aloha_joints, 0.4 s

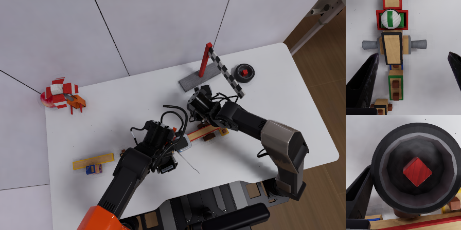R joints 39 121 -102 45 -19 37, 383 -91 78, 48 -2 -88, -4 -100 1, 88. L joints -42 102 -95 62 -11 37, 235 81 154, 7 -37 -93, -99 -17 0, 79. Camera 177 86 823, 27 -7 -96, -26 -97 0
[-0.740, 1.786, -1.664, 1.076, -0.191, 0.652, 0.85, 0.682, 2.117, -1.772, 0.792, -0.337, 0.650, 0.94]

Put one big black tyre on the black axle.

[-0.740, 1.786, -1.664, 1.076, -0.191, 0.652, 0.86, 0.769, 1.929, -1.572, 0.761, -0.354, 0.671, 0.76]
